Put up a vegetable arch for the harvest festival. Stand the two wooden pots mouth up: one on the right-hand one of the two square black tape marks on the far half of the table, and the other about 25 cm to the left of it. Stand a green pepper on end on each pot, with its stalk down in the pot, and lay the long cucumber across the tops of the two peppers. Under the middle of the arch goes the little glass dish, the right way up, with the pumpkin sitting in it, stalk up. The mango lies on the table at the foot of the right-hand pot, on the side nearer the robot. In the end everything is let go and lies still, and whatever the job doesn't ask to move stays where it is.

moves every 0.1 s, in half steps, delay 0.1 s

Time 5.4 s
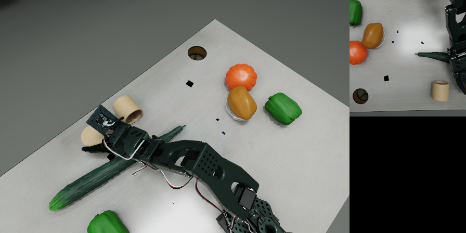C563 R459629304418532547550501587059

R501498501500500500493
R501498501500500500495
R501500501500500500495
R500482500500500500507
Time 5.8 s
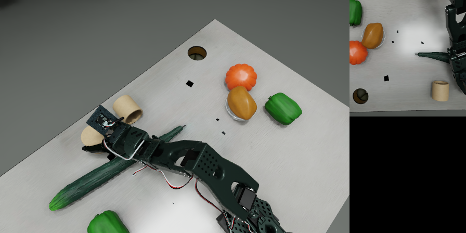C563 R459629304418532547550501587059

R500462500
R501446501
R501436501
R500460500
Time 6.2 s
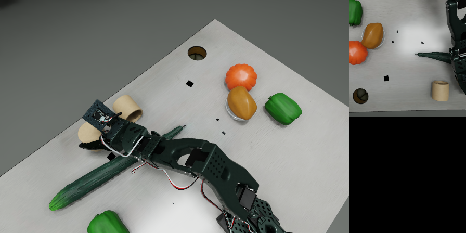C563 R459621304418533547550501587059

R500486500
hold
hold
hold
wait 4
